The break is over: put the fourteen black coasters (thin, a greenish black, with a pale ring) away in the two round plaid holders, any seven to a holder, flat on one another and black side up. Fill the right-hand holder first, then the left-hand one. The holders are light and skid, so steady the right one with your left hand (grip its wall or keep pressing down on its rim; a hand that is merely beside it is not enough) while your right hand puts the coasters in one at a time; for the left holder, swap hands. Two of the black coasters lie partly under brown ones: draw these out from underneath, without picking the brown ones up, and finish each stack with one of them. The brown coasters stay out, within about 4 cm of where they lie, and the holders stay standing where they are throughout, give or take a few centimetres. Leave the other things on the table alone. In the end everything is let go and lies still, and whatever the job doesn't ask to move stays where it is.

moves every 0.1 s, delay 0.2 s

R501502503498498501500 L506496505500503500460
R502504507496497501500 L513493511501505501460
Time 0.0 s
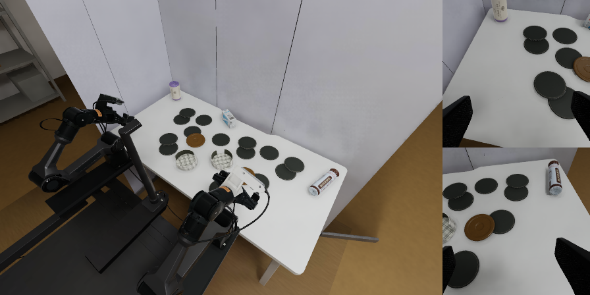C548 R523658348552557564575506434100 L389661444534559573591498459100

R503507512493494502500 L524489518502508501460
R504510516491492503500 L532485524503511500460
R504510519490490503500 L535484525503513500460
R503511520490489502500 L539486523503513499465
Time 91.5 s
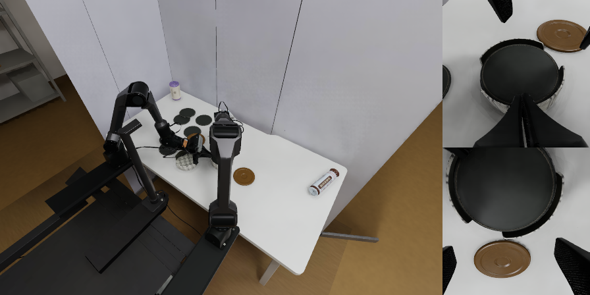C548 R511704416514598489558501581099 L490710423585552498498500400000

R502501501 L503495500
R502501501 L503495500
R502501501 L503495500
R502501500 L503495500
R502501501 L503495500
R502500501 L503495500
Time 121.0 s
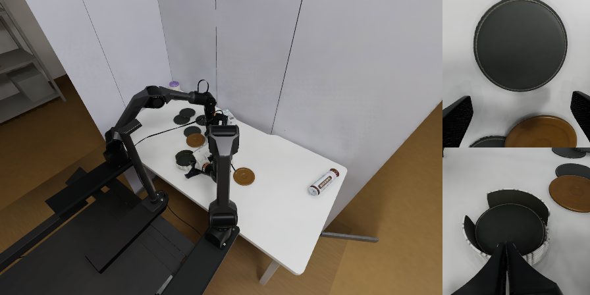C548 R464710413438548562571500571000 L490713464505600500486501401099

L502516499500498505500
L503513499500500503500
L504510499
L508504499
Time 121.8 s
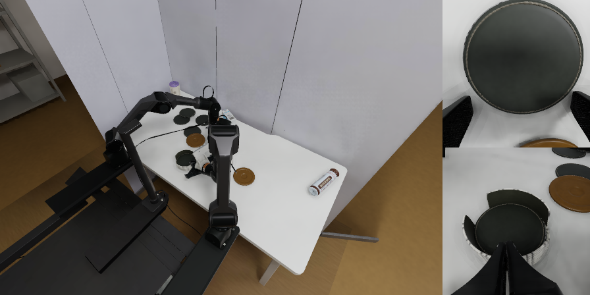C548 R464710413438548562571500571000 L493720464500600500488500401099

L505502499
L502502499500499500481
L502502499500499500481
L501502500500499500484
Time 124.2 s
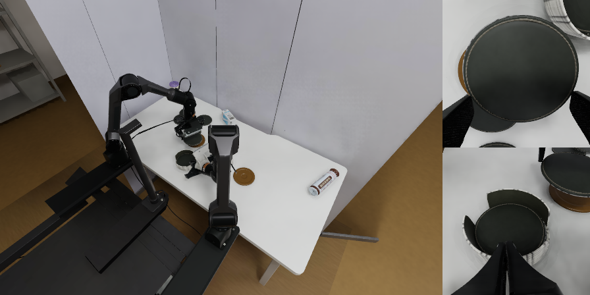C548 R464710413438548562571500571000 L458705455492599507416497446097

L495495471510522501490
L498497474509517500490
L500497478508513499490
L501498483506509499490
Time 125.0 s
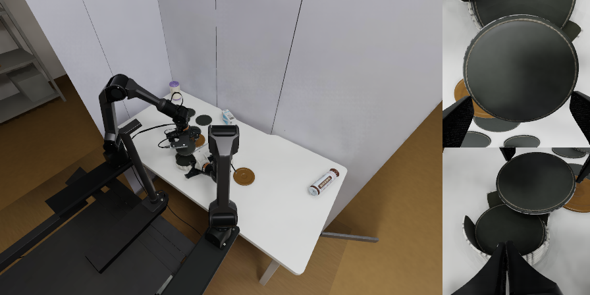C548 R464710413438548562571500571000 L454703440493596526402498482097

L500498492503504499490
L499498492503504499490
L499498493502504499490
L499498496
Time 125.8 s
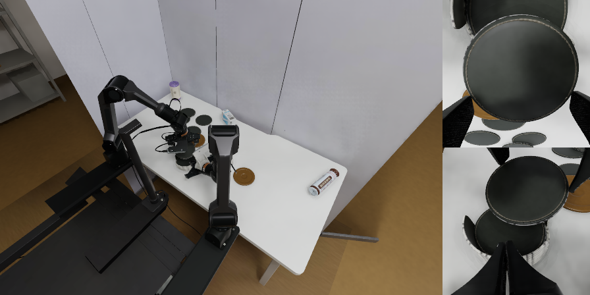C548 R464710413438548562571500571000 L454703436496595532401499490097

L500498500
L500498500
L500498500
L500498500
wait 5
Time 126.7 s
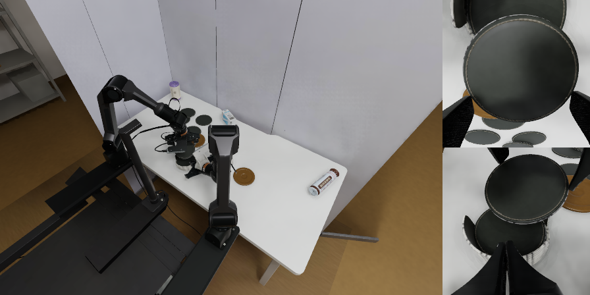C548 R464710413438548562571500571000 L454703436496595532401499490097

L500505495502500500490
L501510491504500500490
L502514487504500501490
L502518485504500501490
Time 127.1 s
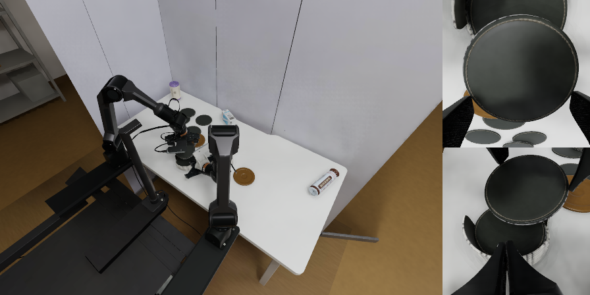C548 R464710413438548562571500571000 L454703435497594533400500490097

L501516485503499501490
L500513486
L500509488
L500508490
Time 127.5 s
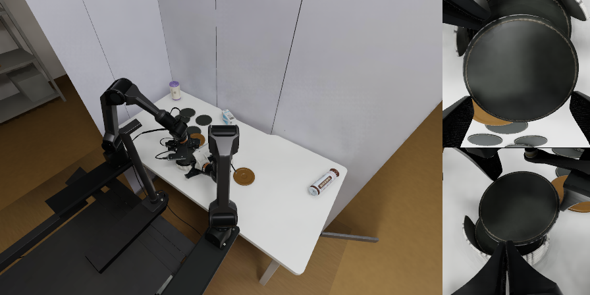C548 R464710413438548562571500571000 L455707431497593537400501490097

L500507492
L500506493
L500504495
L500503497
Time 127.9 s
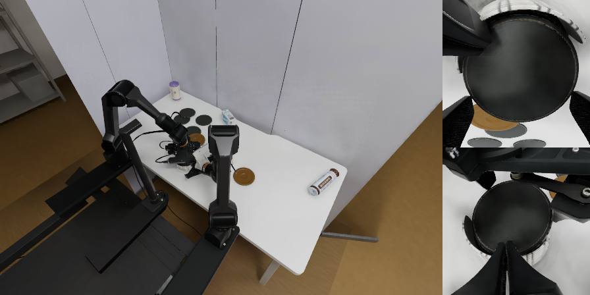C548 R464710413438548562571500571000 L455709427497593537401501490097

L500503499500500501514
L500503499
L500503499
L500503499
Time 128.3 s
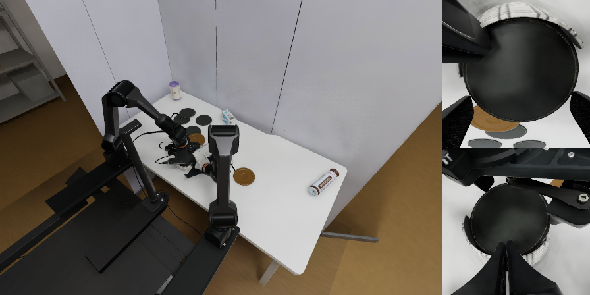C548 R464710413438548562571500571000 L455709427497593537401501490098

L500503499
L500503499
L500496506498500501500
L499489513495500500500
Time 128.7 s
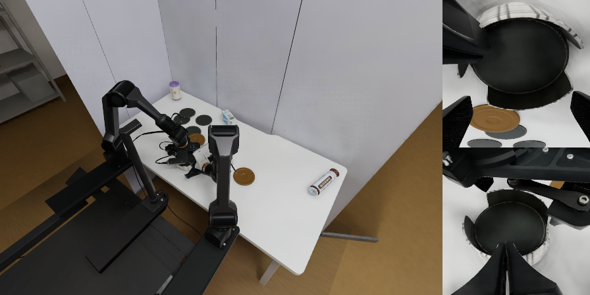C548 R464710413438548562571500571000 L455709427497593537401500490099

L497484525492496499500
L496481534490491498500
L497484528492491498500
L496490529493487498500
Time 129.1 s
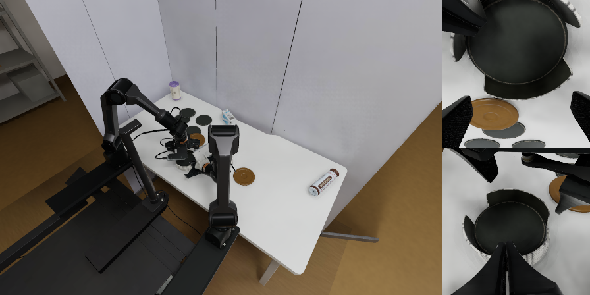C548 R464710413438548562571500571000 L454707432495594532401499488099

L494495532493482498500
L491497537493478498500
L491497540493476497500
L491497540493476497500
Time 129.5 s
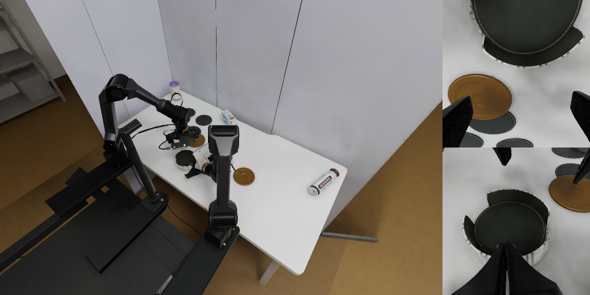C548 R464710413438548562571500571000 L453705442493597524404500471099

L491498539493476497500
L490500538493476497500
L489501538493476497500
L490501538494476497500
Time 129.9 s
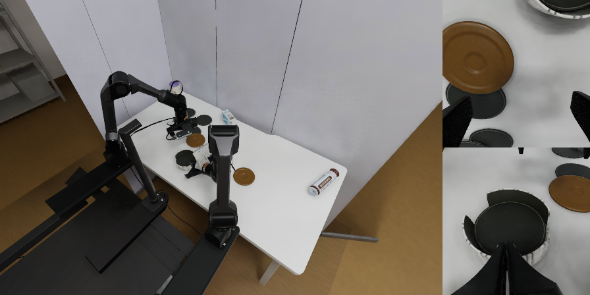C548 R464710413438548562571500571000 L450704457492599515416501446099

L490501539494476496500
L490501539495476496500
L490501539496475496500
L490502539496475497500
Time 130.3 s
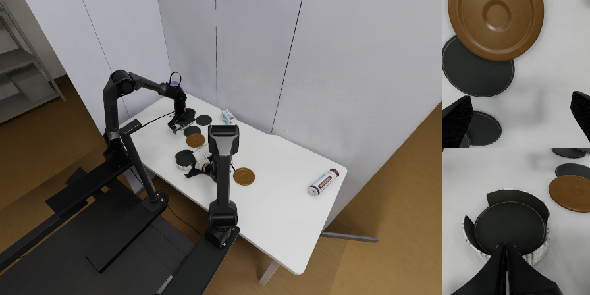C548 R464710413438548562571500571000 L447705470493599508434501425099

L490502539497474497500
L490503539497474498500
L490503539497473498500
L490503540498473498500
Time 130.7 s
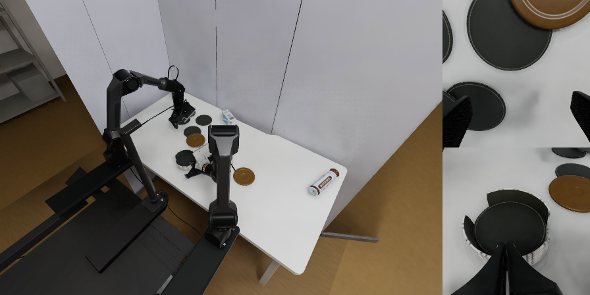C548 R464710413438548562571500571000 L444706484496600504456502410099

L490503540498473498500
L490504540498474498500
L490504539498474498500
L492502526499482498500
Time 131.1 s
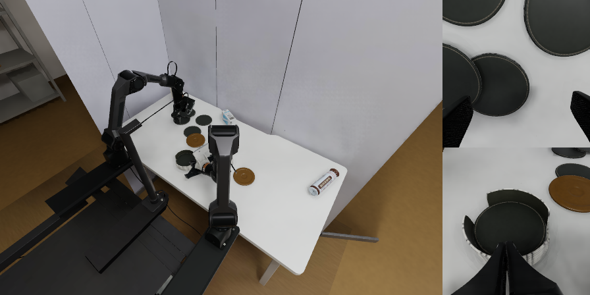C548 R464710413438548562571500571000 L442708498497600502483501401099

L493501522499484498500
L494500521499485498500
L495500521499485498500
L496500516498487499500
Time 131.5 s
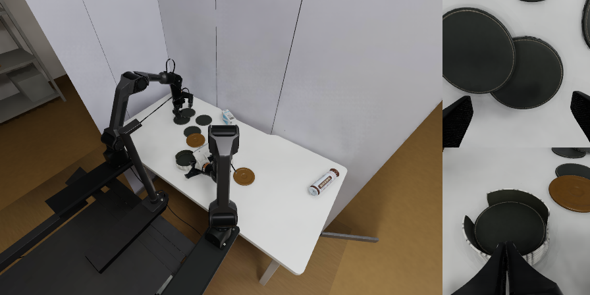C548 R464710413438548562571500571000 L439709508498600502504502400099

L495500514498489499500
L496500511498490499500
L496499509499491499500
L497499508499492499500
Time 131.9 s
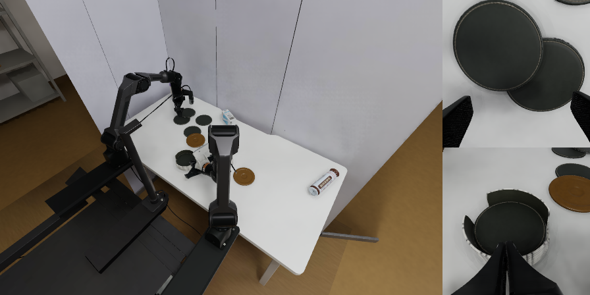C548 R464710413438548562571500571000 L438710514498600501517501401099

L497499508499493499500
L497499509499493499500
L497498509499493499500
L497498505499495499500
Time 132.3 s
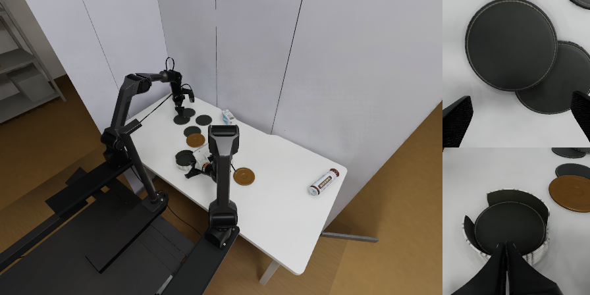C548 R464710413438548562571500571000 L438711517499600501523501403099

L498498502499496499500
L499498500
L499498500
L499498500
